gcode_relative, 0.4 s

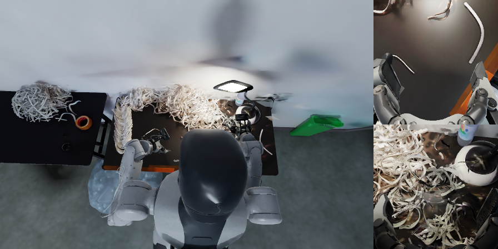R 456 -252 214, 81 9 -58, 12 -99 1, 121. L 324 197 156, 38 -52 -77, -84 -54 -5, 101. Camera 26 42 1253, 37 2 -93, 4 -100 -1

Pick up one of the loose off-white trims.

T2 G91 G1 X-57.5 Y-71.0 Z-30.1 A3.8 B5.0 C-18.0 S100.3
